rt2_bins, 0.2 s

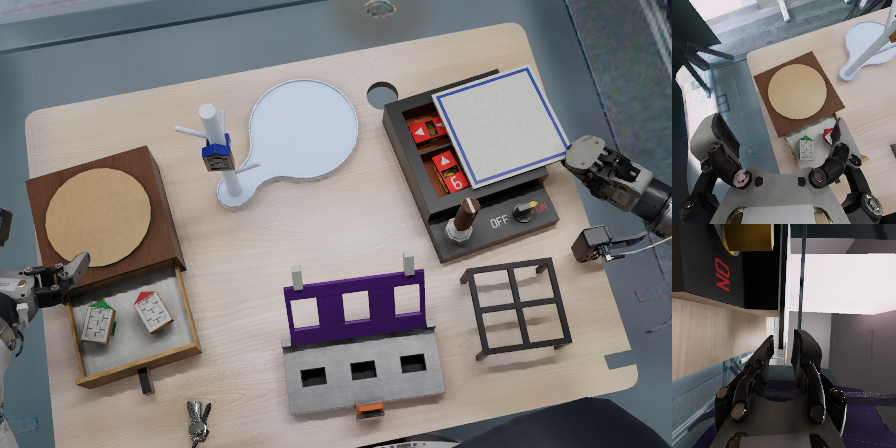R 486 -382 63, 73 68 -7, 5 5 100, 23. L 457 343 181, 78 -22 -59, -29 -96 -3, 126. Camera 128 39 1029, 32 -7 -95, -21 -98 0

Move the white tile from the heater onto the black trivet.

0 131 132 127 128 128 128 209 128 128 128 128 128 128 0
